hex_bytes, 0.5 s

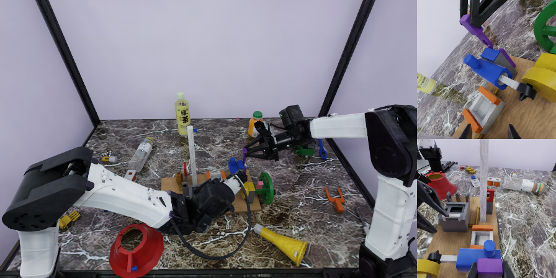R 126 507 524, -95 30 -9, -10 -2 100, 22. L 35 551 418, 35 39 85, 64 57 -52, 34. Camera 653, -1 65 76, 100 1 0

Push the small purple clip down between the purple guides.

7FF7F8801800811804E6A800800800800800800A59
